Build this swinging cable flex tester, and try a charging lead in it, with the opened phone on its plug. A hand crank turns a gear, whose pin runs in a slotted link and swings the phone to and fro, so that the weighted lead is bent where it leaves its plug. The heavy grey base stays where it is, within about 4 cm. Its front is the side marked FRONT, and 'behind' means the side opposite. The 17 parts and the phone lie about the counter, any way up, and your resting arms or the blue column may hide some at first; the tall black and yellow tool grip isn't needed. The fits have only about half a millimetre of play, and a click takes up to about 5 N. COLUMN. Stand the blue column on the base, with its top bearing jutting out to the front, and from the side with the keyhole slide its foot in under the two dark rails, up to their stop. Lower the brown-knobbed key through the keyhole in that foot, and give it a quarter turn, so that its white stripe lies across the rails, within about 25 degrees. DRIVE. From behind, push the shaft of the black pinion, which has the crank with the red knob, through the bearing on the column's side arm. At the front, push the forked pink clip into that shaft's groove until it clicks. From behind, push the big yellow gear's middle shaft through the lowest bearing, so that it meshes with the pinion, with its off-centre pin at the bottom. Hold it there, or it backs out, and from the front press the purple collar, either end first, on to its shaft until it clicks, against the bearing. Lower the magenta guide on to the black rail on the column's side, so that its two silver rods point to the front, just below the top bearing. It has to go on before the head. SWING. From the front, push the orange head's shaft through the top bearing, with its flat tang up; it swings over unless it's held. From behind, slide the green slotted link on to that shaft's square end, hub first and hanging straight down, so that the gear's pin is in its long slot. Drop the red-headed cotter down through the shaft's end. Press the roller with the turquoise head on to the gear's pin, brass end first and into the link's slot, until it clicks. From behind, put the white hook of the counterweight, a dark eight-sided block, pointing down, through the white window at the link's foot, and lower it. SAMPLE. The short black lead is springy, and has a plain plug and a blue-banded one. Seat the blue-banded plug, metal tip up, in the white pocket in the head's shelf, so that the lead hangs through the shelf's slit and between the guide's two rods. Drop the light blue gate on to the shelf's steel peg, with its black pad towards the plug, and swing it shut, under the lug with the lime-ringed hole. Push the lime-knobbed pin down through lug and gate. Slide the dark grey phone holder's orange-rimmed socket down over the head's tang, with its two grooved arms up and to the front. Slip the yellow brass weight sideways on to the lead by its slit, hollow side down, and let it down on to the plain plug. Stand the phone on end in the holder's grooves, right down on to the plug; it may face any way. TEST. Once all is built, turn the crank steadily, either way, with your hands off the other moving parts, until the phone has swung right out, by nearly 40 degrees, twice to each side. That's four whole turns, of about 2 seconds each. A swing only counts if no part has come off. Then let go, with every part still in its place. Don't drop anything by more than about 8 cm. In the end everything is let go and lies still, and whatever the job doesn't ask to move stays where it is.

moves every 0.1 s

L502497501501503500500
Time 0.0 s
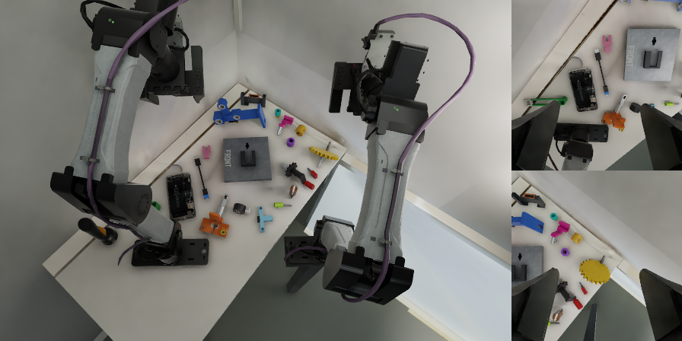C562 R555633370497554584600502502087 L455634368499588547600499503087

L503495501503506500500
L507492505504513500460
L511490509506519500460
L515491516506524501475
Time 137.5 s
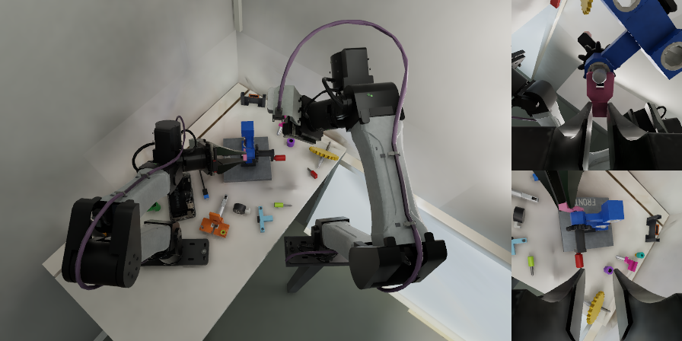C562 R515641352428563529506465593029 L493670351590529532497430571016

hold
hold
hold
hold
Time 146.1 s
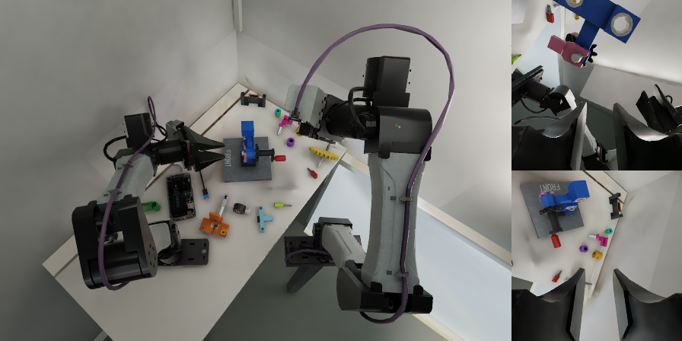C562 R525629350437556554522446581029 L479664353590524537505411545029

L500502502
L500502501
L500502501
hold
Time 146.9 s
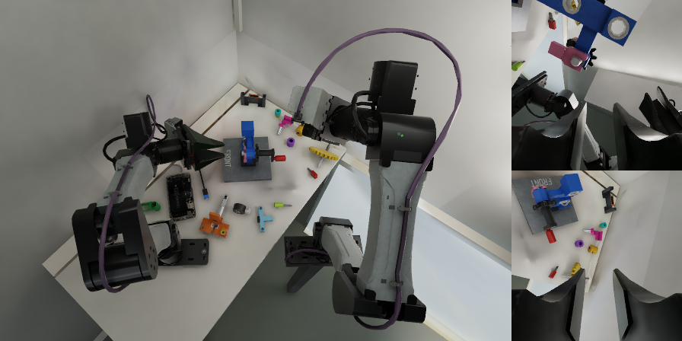C562 R529626348443554562528442577029 L479664353588525539508409540029

R524481496517514497500 L503492501525503510500
R521482499517512497500 L504493501526504511500
R518485503517511498500 L505492502527505511500
R512489505514507498500 L506493503528506511500
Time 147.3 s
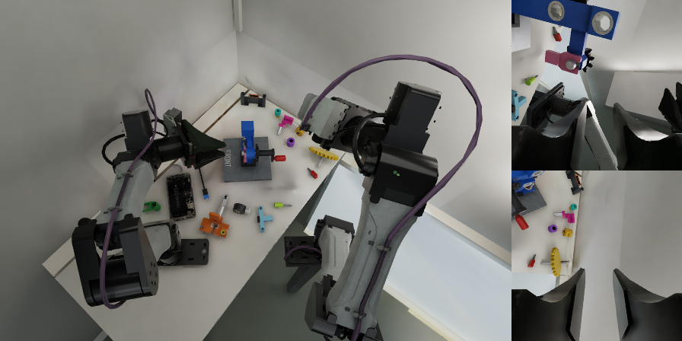C562 R537621346457544579538429560029 L480662353587525542519404518029

R508491506511504499500 L507492504528506512500
R503492507508501500500 L508491505529506512500
R501496508505499500500 L508489506530506512500
R499499507504498501500 L509490506530507512500
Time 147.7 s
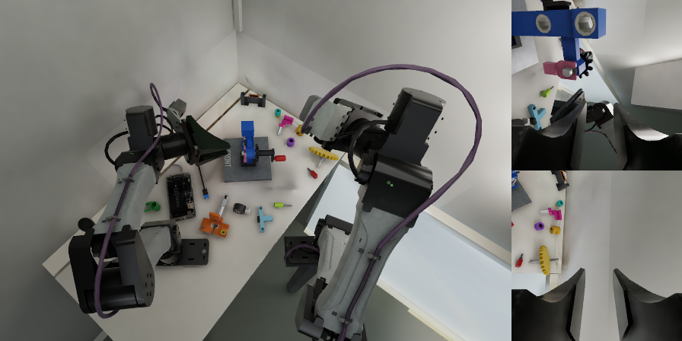C562 R538619346461539583539425554029 L482661353587525543530405495029

R499499506503498501500 L511491506530507512500
R499500506503498501500 L512491507530507512500
R499499505502498501500 L513491507530508512500
R499499504 L514491508530508512500
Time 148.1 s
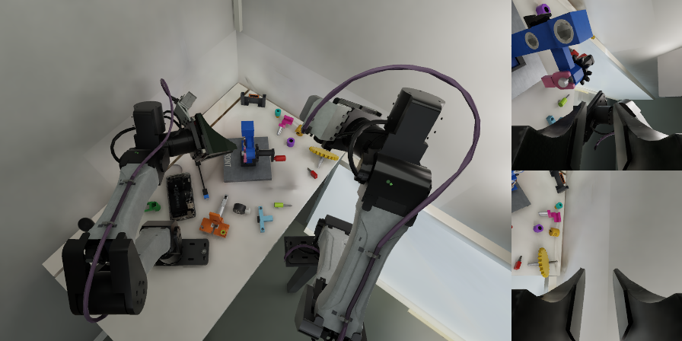C562 R538619347460538583539425553029 L486660353588526541539413470029

R499498503 L515492508530508512500
R500500502 L517493508530508512500
L517494509530508512500
L519494510530508512500
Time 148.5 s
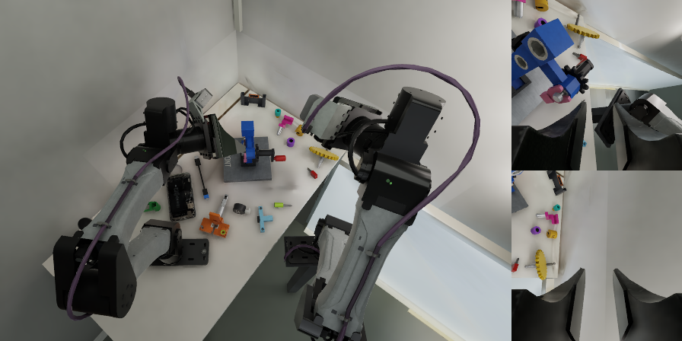C562 R538619347459537583538424553029 L492660353589527538544428447029

L519495511530508512500
L521497512529508512500
L522498512529508512500
L523499513528508512500
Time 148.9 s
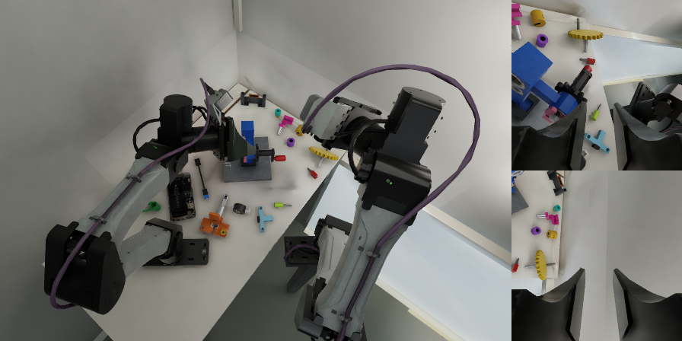C562 R538619347459537583538424553029 L499661353589530534545448428029

L524499513529508512500
L525500514529508512500
L525500514529509512500
L526500514529509512500
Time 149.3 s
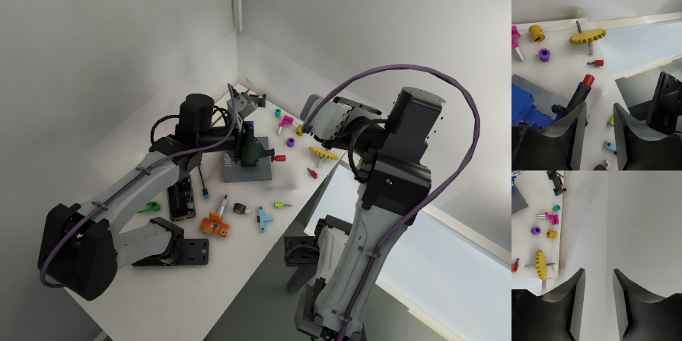C562 R538619347459537583538424552029 L506663353589534530541470414029

L527500515529508512500
L528501514529508512500
L528502514529508512500
L528502515529508512500
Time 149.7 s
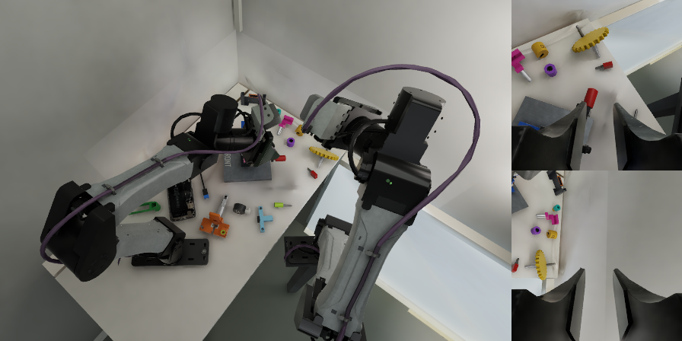C562 R538619347459537583538424552029 L515667354587541528532495405029

L529502515528509512500
L529502515528509512500
L530503515528509512500
L529504514528509512500
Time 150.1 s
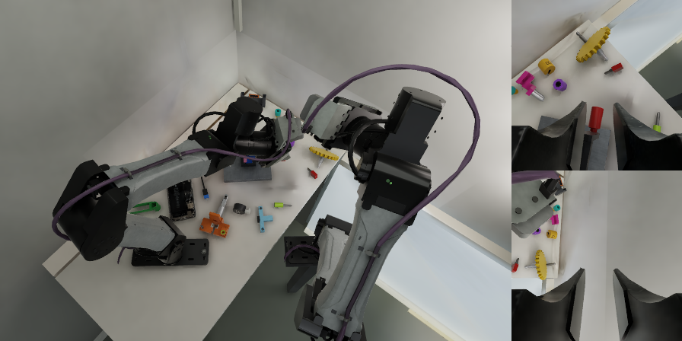C562 R538619347459537583538424552029 L523670355584547526520519404029

L529505514528509512500
L529505514528509512500
L529505514528510512500
L530505514527510512500
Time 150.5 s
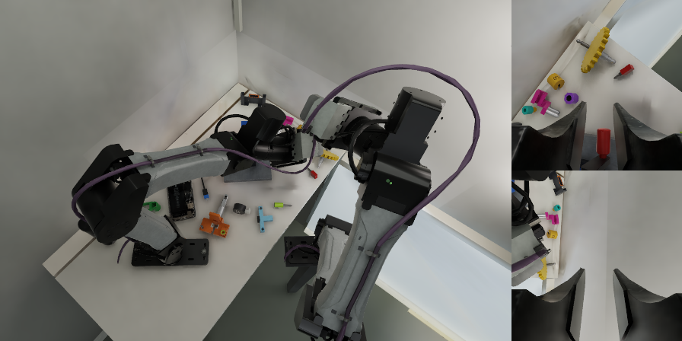C562 R538619347459537583538424553029 L530675356580554527504540409029

L529506514527510512500
L529506513527510512500
L528507512526510513500
L527508512523510512500
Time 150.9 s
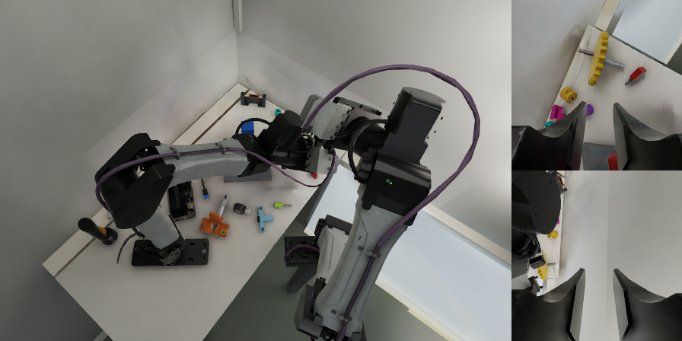C562 R538619347459537583538424553029 L538679358575559530487557419029

L524508512520508510500
L520508510516507509500
L517506508513506507500
L517504507510505505500
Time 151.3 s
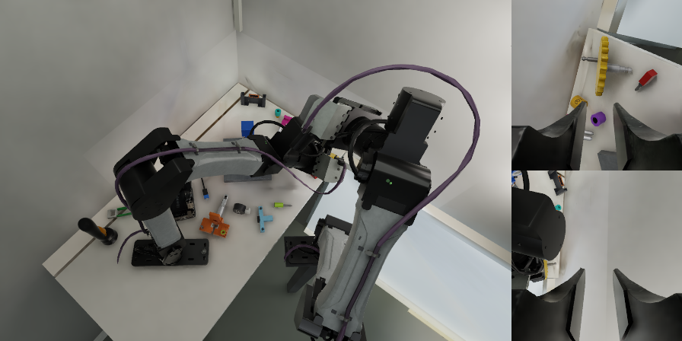C562 R538619347459537583538424553029 L542682360572562531476564427029

L515504506508503504500
L514506505506503504500
L514507504505503504500
L514507504505503504500
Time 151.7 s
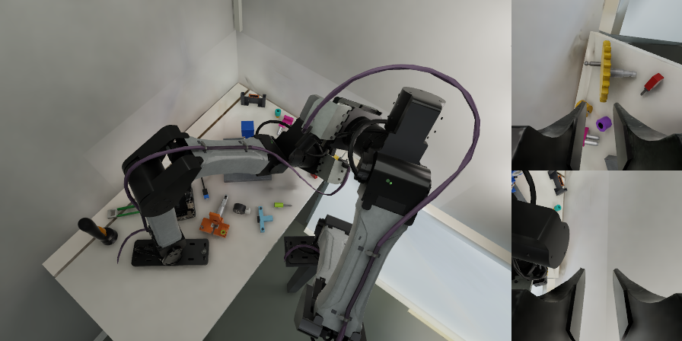C562 R538619347459537583538424553029 L545683362571563532472566430029

L512507503504502504500
L509506501504502503500
L507505501503501503500
L506505501503501502500
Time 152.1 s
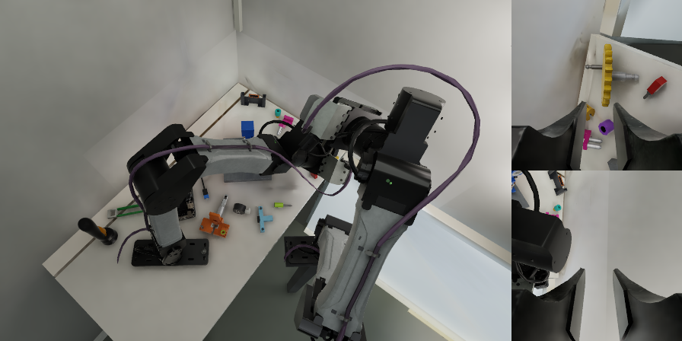C562 R538619347459537583538424553029 L546684362571563532471567432029

L506504501502501502500
L506505500502501502500
L505504500
L502502500
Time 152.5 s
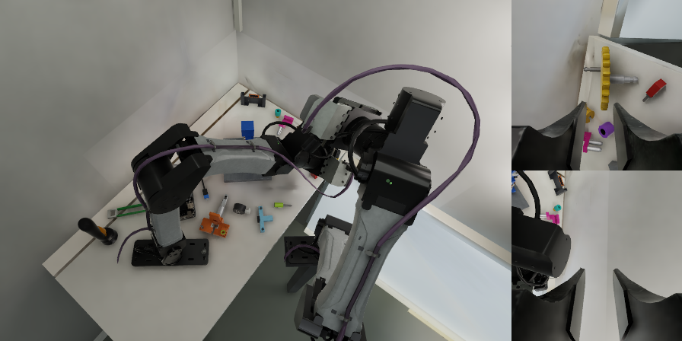C562 R538619347459537583538424553029 L547685362570564532469567433029

hold
L501498502
L501499501
hold
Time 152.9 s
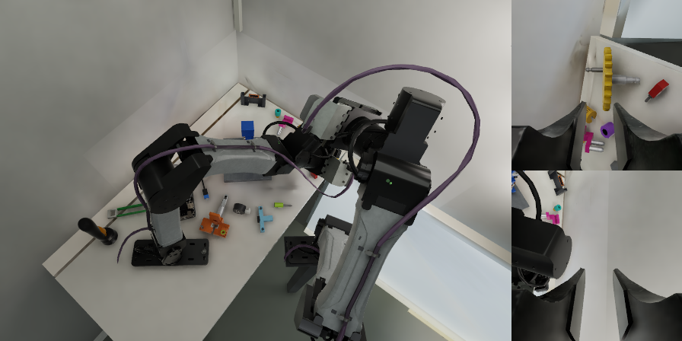C562 R538619347459537583538424553029 L548684362570564533469568433029

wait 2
L500503503
L501505505
L504510508500500499500
L506511509
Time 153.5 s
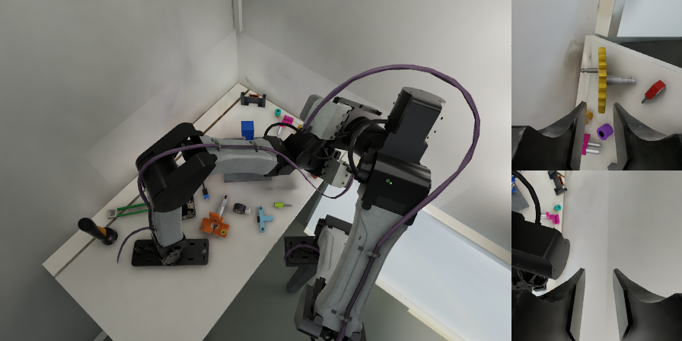C562 R538619347459537583538424553029 L548688362569565532468567433029

L507508509501500497500
L507505508501500496500
L507503508501500496500
L506504508501500496500
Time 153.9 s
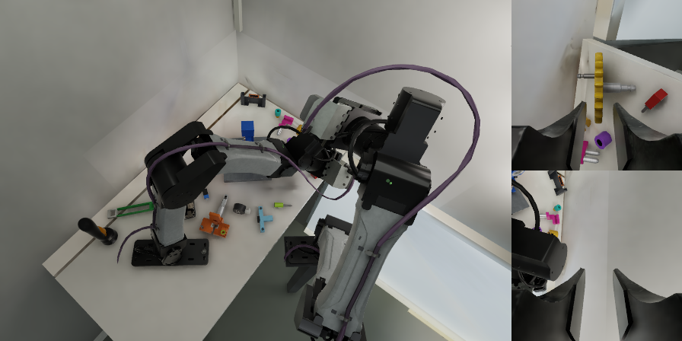C562 R538619347459537583538424553029 L550691363569565532468567433029

L504503508
L503503508
L503503508
L502503508
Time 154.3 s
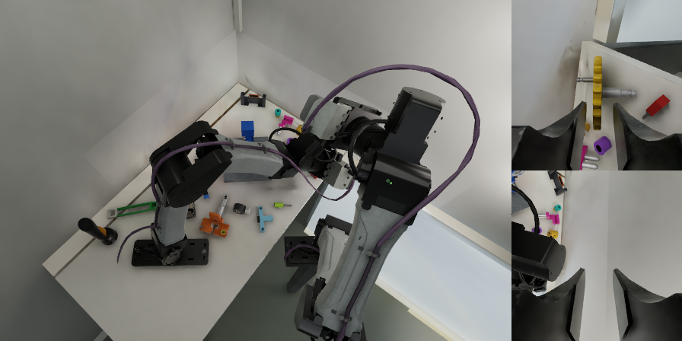C562 R538619347459537583538424553029 L551693364570564532468568434029

L501502507
L501500507
L501499506
L500499506
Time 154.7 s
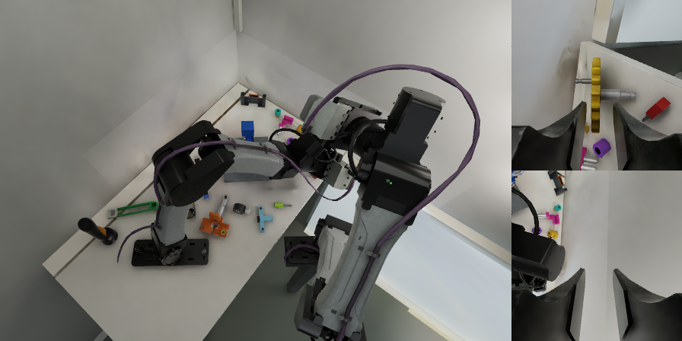C562 R538619347459537583538424553029 L551694364570564533469568434029

L500499506
L500499506
L500499505
L500499504
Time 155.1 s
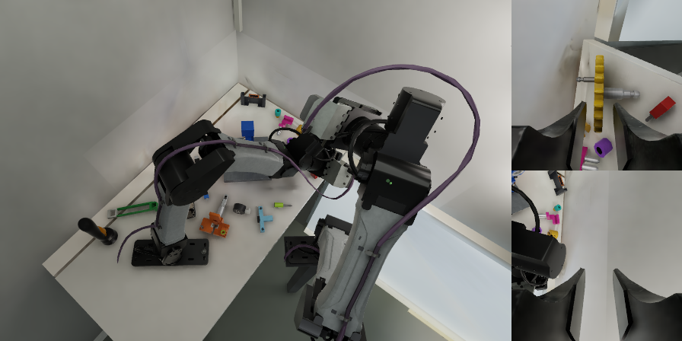C562 R538619347459537583538424553029 L551694366570563534470569434029

hold
hold
L501501498
L500501498
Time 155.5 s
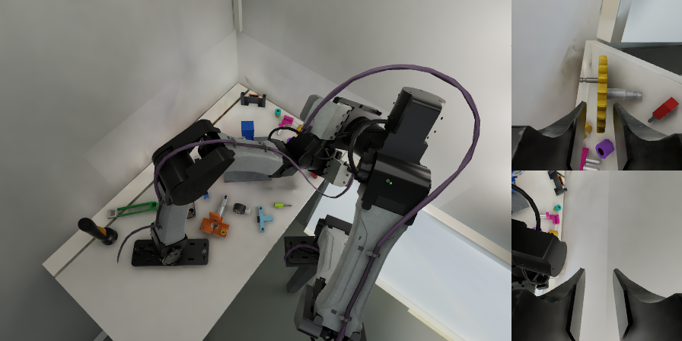C562 R538619347459537583538424553029 L551693366571562533470569434029

hold
hold
L499501500500500501471
L499501500500500501471
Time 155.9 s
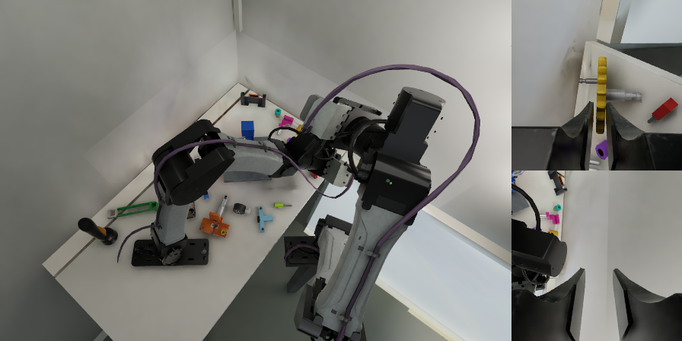C562 R538619347459537583538424553029 L551693366571562533470569434011

L499501500500500501487
L499500500500500501492
L499500500500500500492
L499500500500500500492
L499492500
L499485499
L499474499
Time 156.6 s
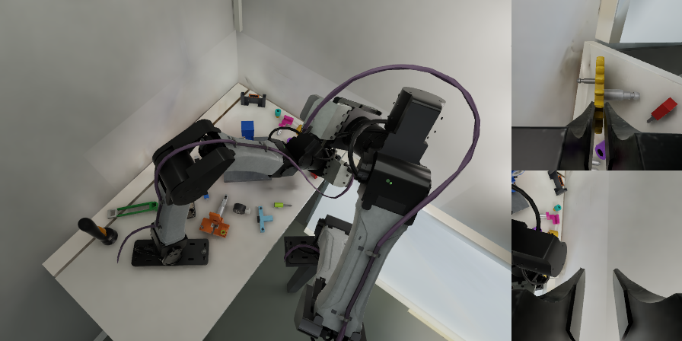C562 R538619347459537583538424553029 L551693366570563532469568434009

L498463499
L499464500
L499466500
L500472500501500497492
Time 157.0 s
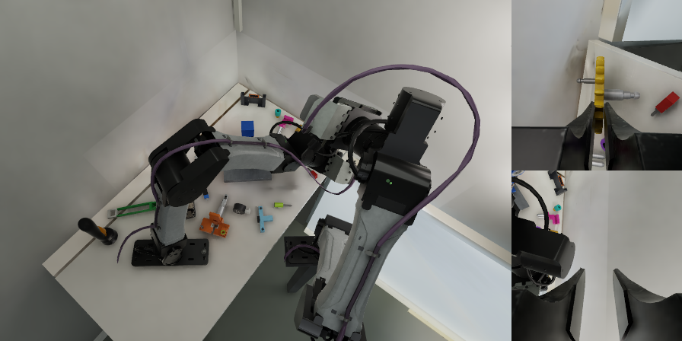C562 R538619347459537583538424553029 L551690366569565532468567433009

L500478500
L501478501501500497492
L502477501502500496492
L502478501502500496492
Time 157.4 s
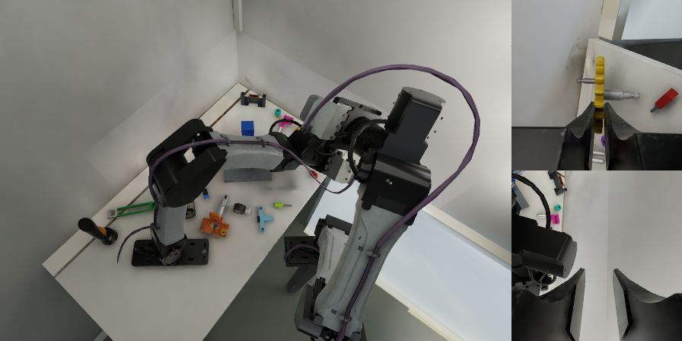C562 R538619347459537583538424553029 L551688366569565531468567433009

L502483501502500497492
L502491501
hold
L499504499
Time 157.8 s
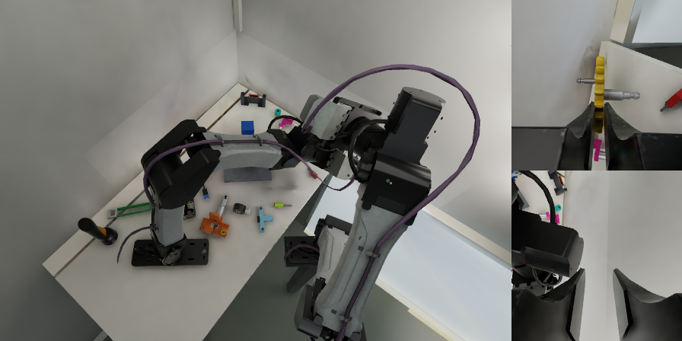C562 R538619347459537583538424553029 L551683366571563532470569434009

L499504499
L499504500
L500503500
L500503500
L500503500
L500503500
L500503500
L500503500
R498500499498500502500 L498499490499500499492
R497500498496501505500 L496495481
R496501497492502509500 L491489469497499497492
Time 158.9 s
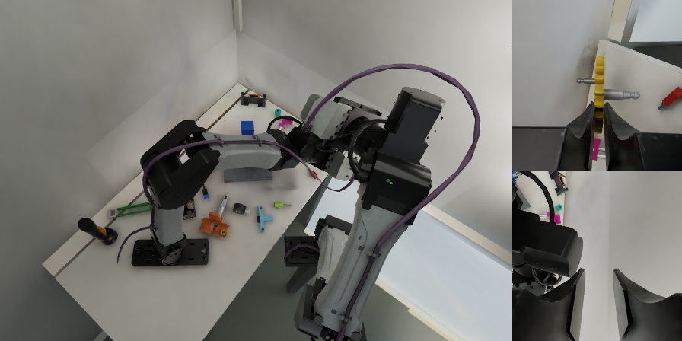C562 R538619347459538583540426554029 L551684364571563532469568434009

R496500496489504512500 L487483459496498494492
R495500495489504512500 L486480458495497493492
R493502494487504513500 L482481460494494491492
R493503493487505514500 L479485464493492490492
